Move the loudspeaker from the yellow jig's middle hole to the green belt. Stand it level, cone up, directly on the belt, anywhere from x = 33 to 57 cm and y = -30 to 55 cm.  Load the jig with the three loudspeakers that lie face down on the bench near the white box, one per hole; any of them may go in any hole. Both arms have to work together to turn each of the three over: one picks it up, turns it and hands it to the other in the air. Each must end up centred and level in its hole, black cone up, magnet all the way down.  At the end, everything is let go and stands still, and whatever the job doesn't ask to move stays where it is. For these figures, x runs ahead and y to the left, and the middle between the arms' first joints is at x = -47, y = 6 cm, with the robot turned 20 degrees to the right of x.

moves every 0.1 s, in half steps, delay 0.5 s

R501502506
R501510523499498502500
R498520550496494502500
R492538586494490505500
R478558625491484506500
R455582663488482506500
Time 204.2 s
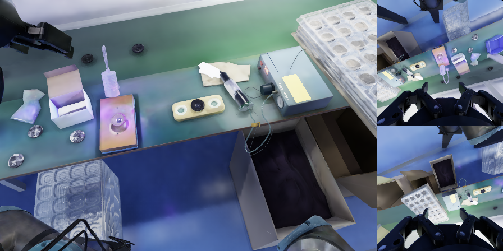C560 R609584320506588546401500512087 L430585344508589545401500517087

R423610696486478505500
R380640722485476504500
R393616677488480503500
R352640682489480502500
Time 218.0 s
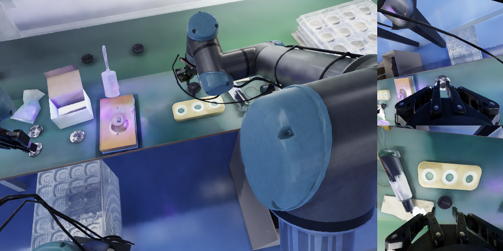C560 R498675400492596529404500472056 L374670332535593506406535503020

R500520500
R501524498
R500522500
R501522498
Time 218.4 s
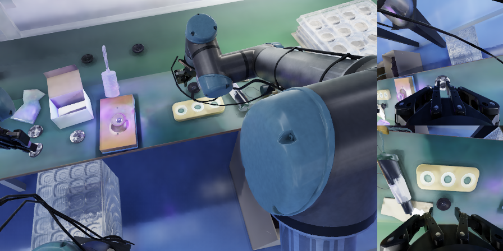C560 R498676399492596529404500474063 L374670332535593506406535503020

R501520498
R501520498
R501518498
R500516500
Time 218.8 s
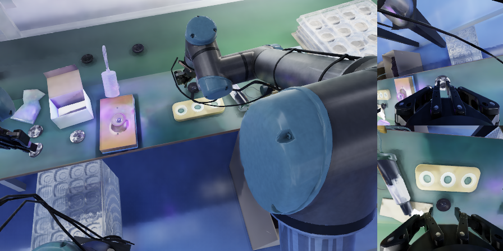C560 R498677398492595529404500474063 L374670332535593506406535503020

R500516500
R500516500
R500516500
R501516498
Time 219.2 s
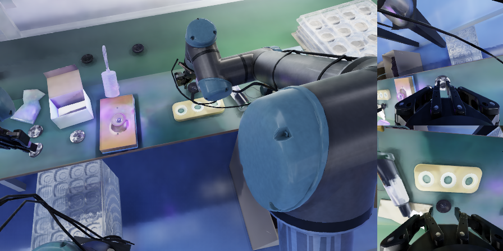C560 R498678398492595529404500474063 L374670332535593506406535503020

R501516498
R501516498
R501516498
R501516498
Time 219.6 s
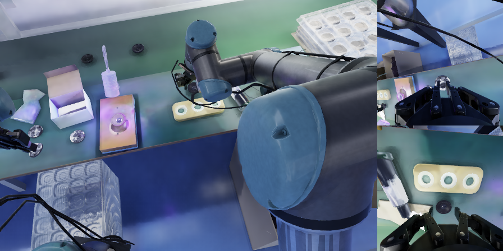C560 R498680398492595529404500474063 L374670332535593506406535503020

R500514500
R500512500
R500510500
R500510500
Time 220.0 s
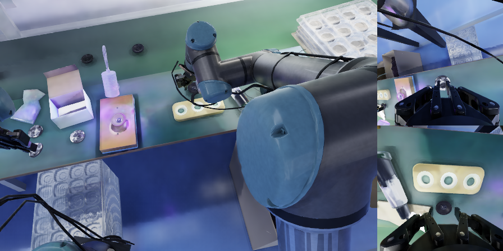C560 R498681398492595529404500474063 L374670332535593506406535503020

R500508500
R500506500
R500504500
hold
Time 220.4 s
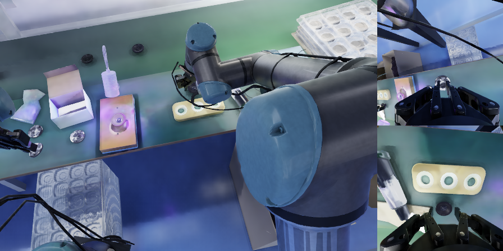C560 R498681398493595529404500474063 L374670332535593506406535503020

hold
hold
hold
hold
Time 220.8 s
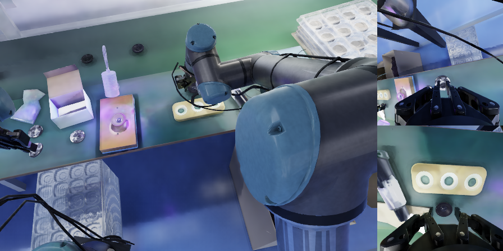C560 R498682398493596529404500474063 L374670332535593505406535503020

R500500500500500500460 L500498500
R501500498500500500460
R500500500500500500460 L501498498
hold
R500488500500500500460 L509496502500500497490
R500476500500500500460 L518494503499500494490
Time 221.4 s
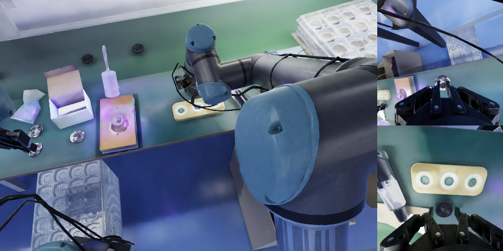C560 R498683398493596528404500474063 L374670332535593505406535503020

R500476500500500500460 L518494503
R499466504 L525492506499502492490
R500462507 L528490508500502490490
R499466519 L533490509499502487490
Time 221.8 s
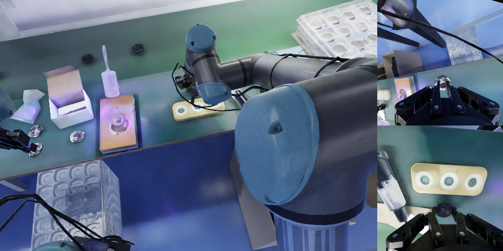C560 R498683398493596528404500474048 L374670332535593505406535503020

R499470529 L536488509498502486490
R500478537 L537488510497504483490
R501486543 L538490508496504482490
R501496546500498500490 L540490510497504480490
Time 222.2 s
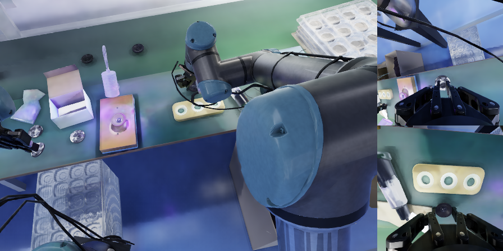C560 R498680398493596528404500474048 L376669332538593505407537503020

R500500547 L540490510497504480490
R500502547 L540488510498504479490
R500502547 L540488510497504478490
R502502548499498502490 L540488510497504478490
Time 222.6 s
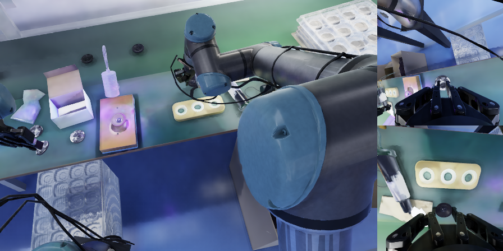C560 R497676401493595529404500474048 L380668333543590504410543504020

R502502548 L540488510495504476490
R501502550499496502490 L540488510496504475490
R501502550 L538488508496504475490
R501502550 L538488508496504475490
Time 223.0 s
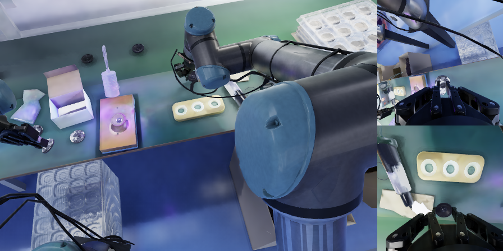C560 R497676407492595529404501473048 L385666334550586502414550505020

R500502547500496500490 L538488508496504475490
R500502547 L538488508496504475490
R500502547 L540488510497504473490
R502502548 L540488510496504472490
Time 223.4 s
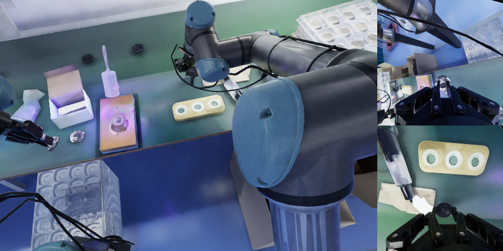C560 R497676413492595529404500472048 L390665335559581500419559505020

R502500548500496500490 L540488510496504472490
R502500548 L540488510496504472490
R502502548 L540488510496504472490
R501502550 L540488510496506472490
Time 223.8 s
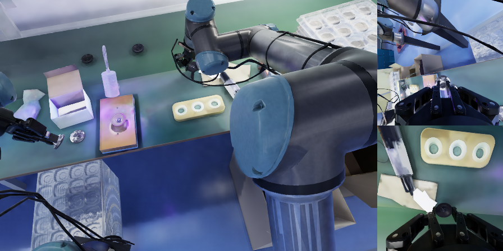C560 R497676418491595529404500471048 L394663336567574498426567505020

R501502550500496500490 L540488510496506472490
R499502549 L539488511496506472490
R500502547 L539488511496504472490
R500502547498496499490 L537488510496504472490
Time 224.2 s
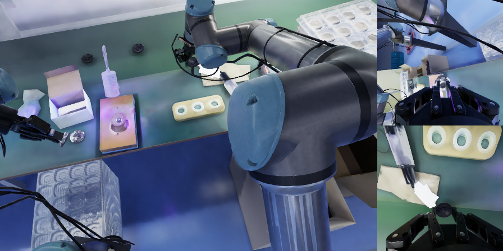C560 R497675424491595529405500469048 L399662337575566495434575505020

R502502548 L538488508496504472490
R502502548 L538488508496504472490
R502502548 L538488508496504472490
R502502548499498502490 L538488508496504472490
